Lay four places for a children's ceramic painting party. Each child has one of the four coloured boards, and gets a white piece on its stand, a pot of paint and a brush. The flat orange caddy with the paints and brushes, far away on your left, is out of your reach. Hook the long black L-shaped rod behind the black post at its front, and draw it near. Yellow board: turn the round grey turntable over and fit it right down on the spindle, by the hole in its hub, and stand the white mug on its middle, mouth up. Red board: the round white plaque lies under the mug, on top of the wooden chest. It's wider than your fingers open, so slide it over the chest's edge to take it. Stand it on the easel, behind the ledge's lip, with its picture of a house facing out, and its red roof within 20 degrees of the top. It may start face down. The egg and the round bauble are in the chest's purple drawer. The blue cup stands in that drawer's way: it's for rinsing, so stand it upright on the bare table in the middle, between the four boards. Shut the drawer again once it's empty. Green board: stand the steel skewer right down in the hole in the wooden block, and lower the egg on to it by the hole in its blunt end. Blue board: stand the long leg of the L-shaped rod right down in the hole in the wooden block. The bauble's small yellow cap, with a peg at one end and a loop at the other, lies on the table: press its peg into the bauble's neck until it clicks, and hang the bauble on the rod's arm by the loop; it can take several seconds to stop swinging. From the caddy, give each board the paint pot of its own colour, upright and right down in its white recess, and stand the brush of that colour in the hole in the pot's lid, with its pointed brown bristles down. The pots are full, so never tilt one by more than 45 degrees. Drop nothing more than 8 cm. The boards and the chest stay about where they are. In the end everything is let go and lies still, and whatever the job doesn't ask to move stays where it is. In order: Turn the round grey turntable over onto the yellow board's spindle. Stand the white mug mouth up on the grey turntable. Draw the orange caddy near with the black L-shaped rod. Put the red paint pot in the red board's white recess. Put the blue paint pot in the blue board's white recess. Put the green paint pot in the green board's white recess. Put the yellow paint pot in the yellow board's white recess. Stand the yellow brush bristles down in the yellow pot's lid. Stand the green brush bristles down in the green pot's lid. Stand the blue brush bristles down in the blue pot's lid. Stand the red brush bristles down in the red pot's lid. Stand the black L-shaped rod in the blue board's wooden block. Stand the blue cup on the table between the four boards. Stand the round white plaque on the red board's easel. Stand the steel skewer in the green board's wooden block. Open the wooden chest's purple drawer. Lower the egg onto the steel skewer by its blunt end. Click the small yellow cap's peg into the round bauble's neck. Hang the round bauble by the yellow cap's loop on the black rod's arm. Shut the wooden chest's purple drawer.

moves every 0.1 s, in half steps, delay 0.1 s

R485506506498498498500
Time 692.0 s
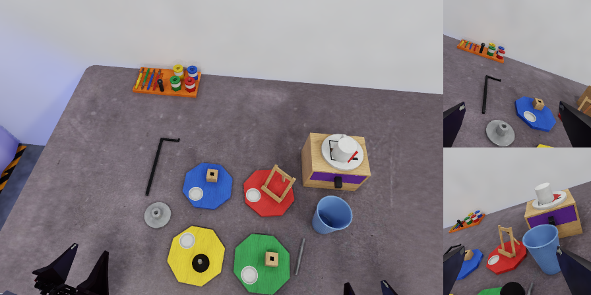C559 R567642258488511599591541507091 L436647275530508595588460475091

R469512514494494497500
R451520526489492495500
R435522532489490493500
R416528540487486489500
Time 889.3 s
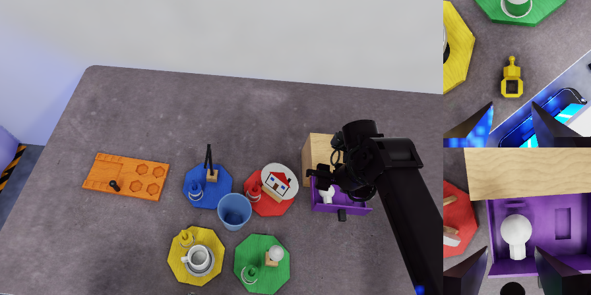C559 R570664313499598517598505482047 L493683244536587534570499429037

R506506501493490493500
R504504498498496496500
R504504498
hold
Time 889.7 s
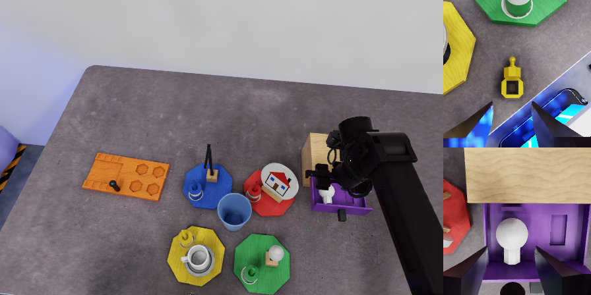C559 R571665314501599515599501487047 L493683244536587535570500429037

hold
hold
hold
hold
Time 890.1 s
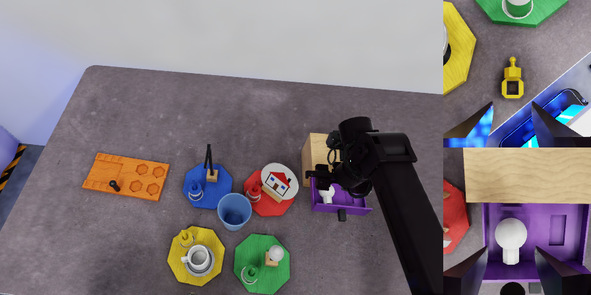C559 R571665314502599515599500488047 L493683244535587535570500429037

L507512505502500500500
L513526511
R500518502 L514536515
R498534504 L512538517502502502500
R499542508 L514534515
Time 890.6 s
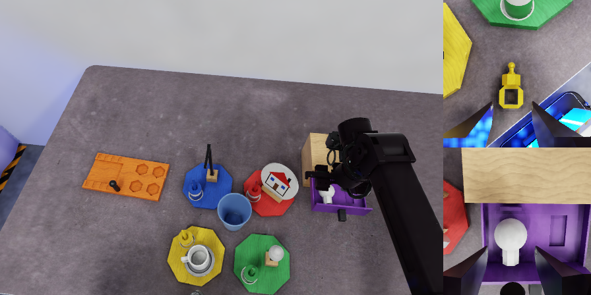C559 R571666314502599514599500488047 L495687246535586536571500429037

R499542512504500498500 L512530513502502500500
R499538512 L505518507
R499532510 L500508502
R499518508502500500482 L498504500500502502478
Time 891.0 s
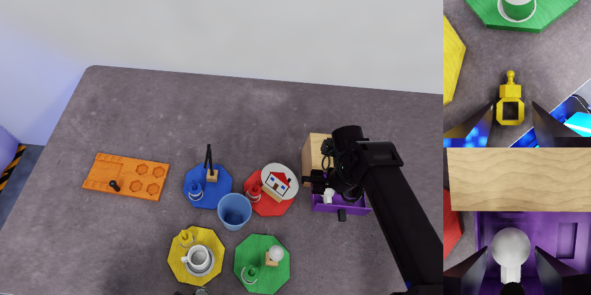C559 R571674315503599515599499488047 L498692248536586537570501429037

R500510502500500500482 L496504500500502502478
R500506500500500500490 L496504500500502502488
R500506500500500500491 L496504500500500502491
R500504500500500500491 L496504500500500502491
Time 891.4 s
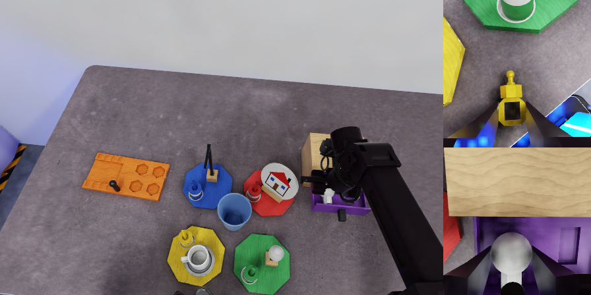C559 R571676315503599515599499488039 L498692248536586537570501429026

R500506500 L496504500500500502491
R500506500 L496504500
R500504500 L496504500
R500504500 L496504500
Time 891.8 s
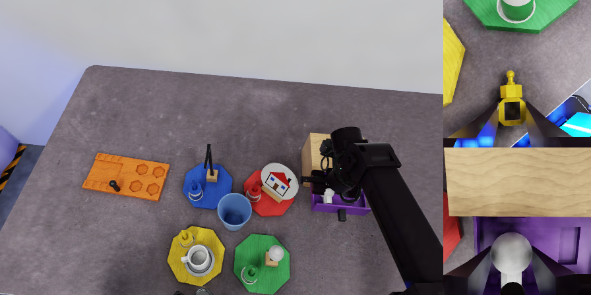C559 R571676315503599516599499488039 L498692248536586537570502429026

R500504500 L496502500
L498502500
L498502498
L496502498
L496502498
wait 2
R500476498 L489480489
R500450496 L480458480
R493422491498506504490 L492434503510514503490
R486412483499512506490 L512422531523526505490
R462420468492538519490 L530420565538544514490
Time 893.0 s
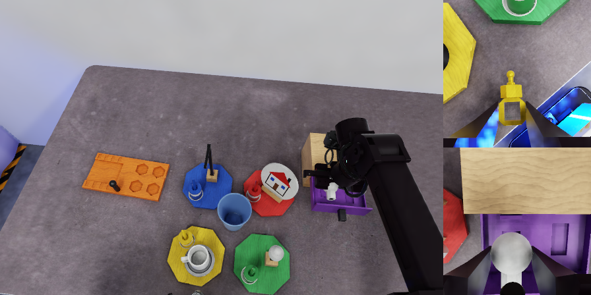C559 R571666316503599517599499486039 L494686247533587538566508425026

R441426456487560530490 L538422584547556523490
R428462450480574536490 L545422596552560530490
R426492450478580537490 L545422596552560534490
R426506454476584535490 L545422596551558539490
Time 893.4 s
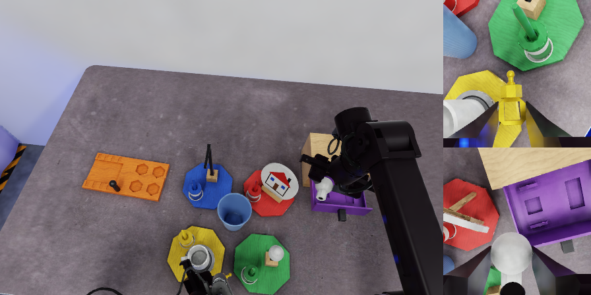C559 R561656309491599510587512452039 L499673263532581550536539415026

R427500460476584533490 L543422596551556541490
R427500462473584529490 L543422594549554545490
R429502462469582528490 L543422594548550547490
R429506464465580524490 L542426588544546547490
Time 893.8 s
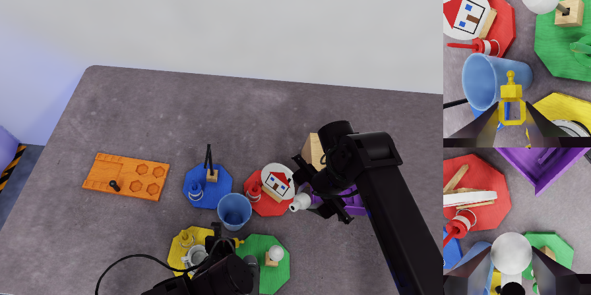C559 R547659302475597501549513414039 L505661282528573563492567426026

R431510464462578522490 L538430584540542548490
R446512470468562516490 L543454556528530535490
R459508476475548513490 L546478531518520520490
R481498488487528508490 L533490510507510505490
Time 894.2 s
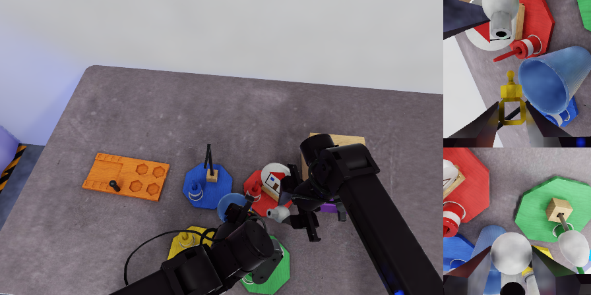C559 R535663296463593494508496400039 L511652295522566572457573446026

R491490493494512505490 L521486504504506498490
R498488496 L514482502503502492490
R499488494 L514484502503502492490
R499488494 L514484502503502492490
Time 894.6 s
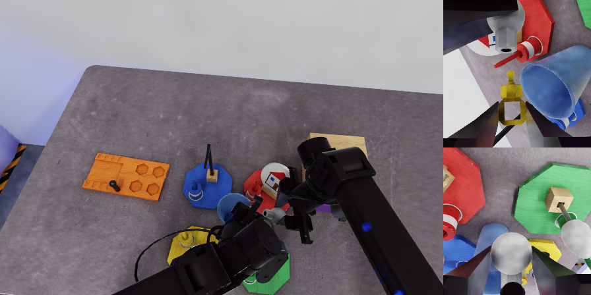C559 R534664296461592493501493400039 L513653296522566572452571449026

R499488494 L514484502503502492490
R500490496 L512486501501502492490
R502494496 L510490499
R502496498 L506494497
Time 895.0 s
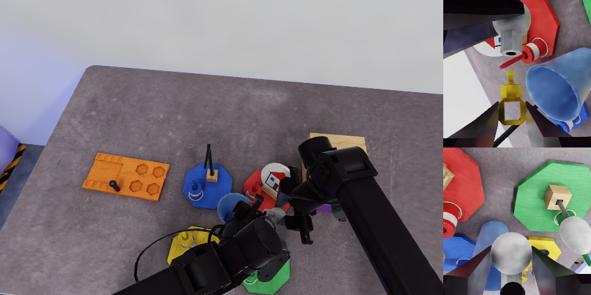C559 R533663295460592494500493400039 L514652297523565572454573450026

R500498498 L504496500
hold
hold
hold
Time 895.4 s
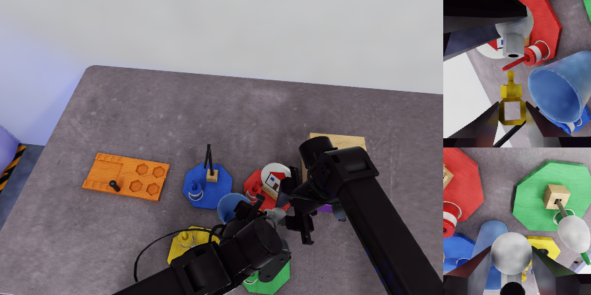C559 R534662295460591493500493400039 L515651296525565572454573450026

hold
L504502500500500504490
L510504499499502510490
L510508497499502510490
L506514497497502512490
L506512499499502510490
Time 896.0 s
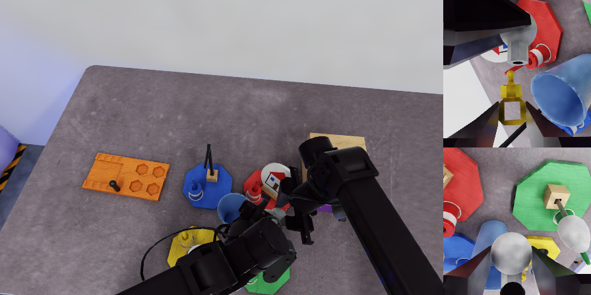C559 R533662295460591493500493400039 L517651296524566571452572450026

L504512500499502508490
L506514499501502506490
L508514499
L508512499
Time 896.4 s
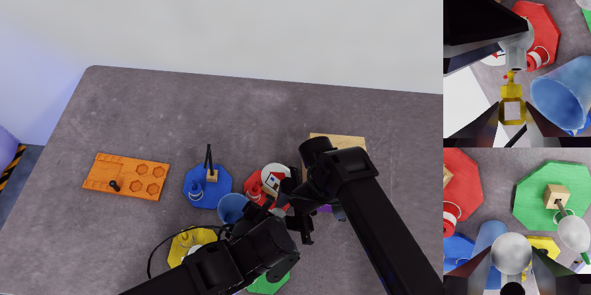C559 R533662295460591493500493400039 L518652296523567571450571450026

L512512499
L516514498
L514516496
R494498499 L515516494
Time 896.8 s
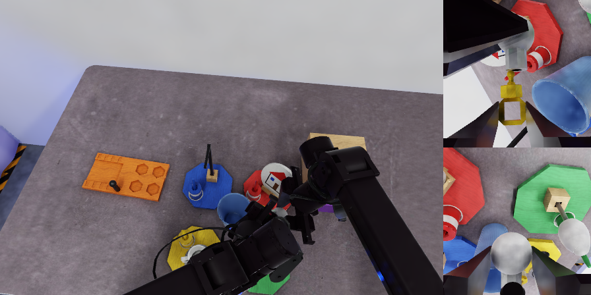C559 R535663295462592494499493400039 L520652297522566572450571451026

R492498499 L519520494
R492498497 L519520494
R490496497 L517518492494504501490
R488496497 L517518490494504499490
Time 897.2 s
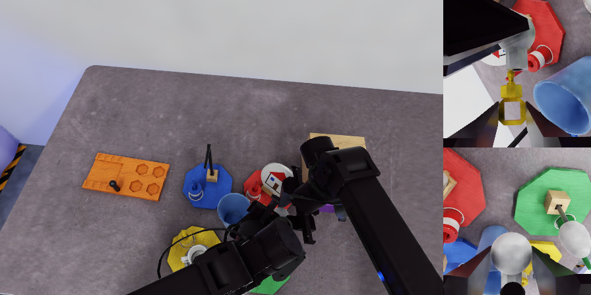C559 R535663295463593494499493400039 L520653297520565574450571451026

R488496497 L511516489494506499490
R490496497 L507512491494506499490
R490496497 L509514491494506499490
R494498499 L511514491494506499490
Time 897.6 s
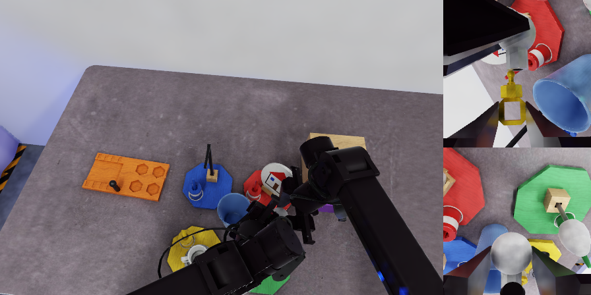C559 R535663295462592494499493400039 L520652297519565573449571451026

R496498498 L513516490494506499490
R496498498 L513516490494506497490
R496498498 L515516490494506497490
L515516492494506497490
L515516492494506497490
L515516492494506497490
L507510491494506497490
L497506492494506497490
L491502493494508497490
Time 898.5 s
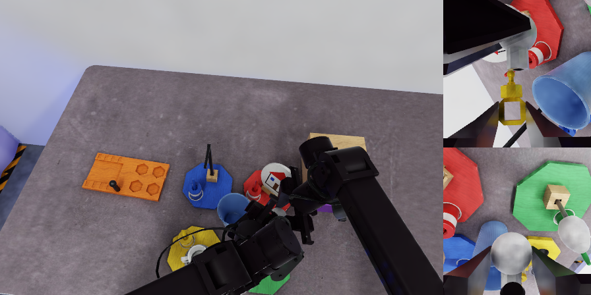C559 R534663295460591493499493400039 L519652297519565574449571450026

R510502503 L491500493496508498490
R517506504501502492490 L497502494496506498490
R521508506503502490490 L502506496
R521508508503502490490 L502508498
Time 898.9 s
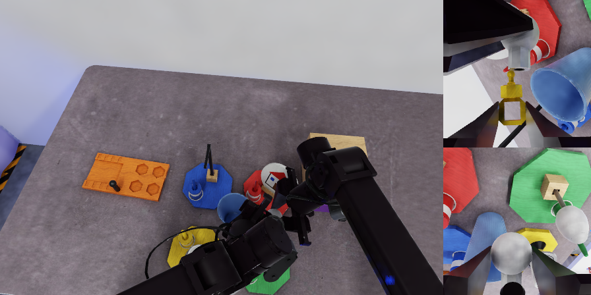C559 R531661294456590492501491400039 L517651297521566572450571450026

R519508506503502490490 L502508498
R515508504501502492490 L500506498
R511506505 L498506498
R506504501 L498506500
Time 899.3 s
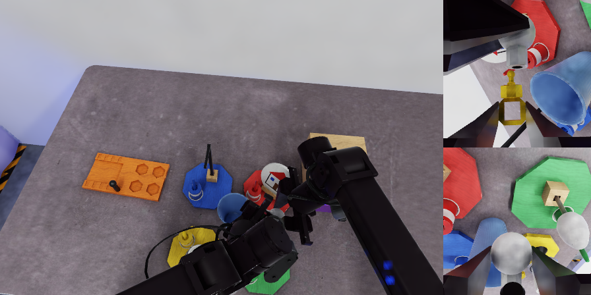C559 R533662295459591493500493400039 L517651296523567571450571450026

R504502502 L498504500
hold
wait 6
L504504500
L510508499
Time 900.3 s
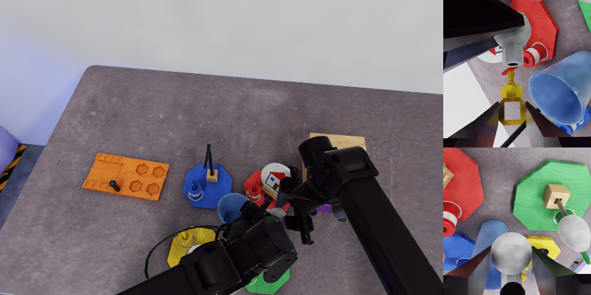C559 R533662295460592494500493400039 L517651296522567571449570450026

L510506499
L514502498
L516498500
L516500498
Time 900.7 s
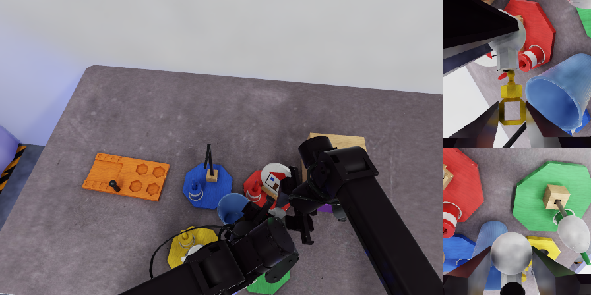C559 R534662295461592493500493400039 L518654296522568570448569450026

R496498498 L516502498
R494498499 L518504498
R494498499 L516504498
R492496497 L518506496
